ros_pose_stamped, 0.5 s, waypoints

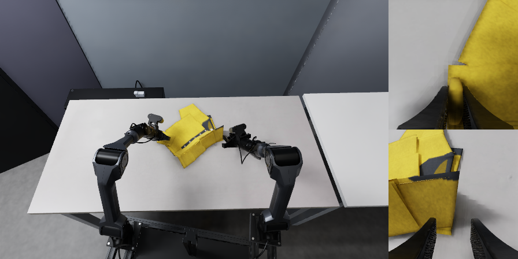R 430 -187 57, 68 46 -57, 44 -88 -19, 35. L 470 166 19, 42 -26 -87, -39 -92 8, 12. Camera -136 -2 1013, 54 -1 -84, -3 -100 -1
right_pose: {position: {x: 0.4302, y: -0.1869, z: 0.0571}, orientation: {x: -0.871, y: -0.159, z: -0.426, w: 0.185}}
right_gripper: {position: 0.0347}
left_pose: {position: {x: 0.4698, y: 0.1665, z: 0.0192}, orientation: {x: 0.949, y: -0.183, z: 0.240, w: 0.091}}
left_gripper: {position: 0.0116}

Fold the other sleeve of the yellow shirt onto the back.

right_pose: {position: {x: 0.4488, y: -0.1713, z: 0.0460}, orientation: {x: -0.871, y: -0.159, z: -0.426, w: 0.184}}
right_gripper: {position: 0.0341}
left_pose: {position: {x: 0.4697, y: 0.1665, z: 0.0190}, orientation: {x: 0.949, y: -0.183, z: 0.239, w: 0.091}}
left_gripper: {position: 0.0000}
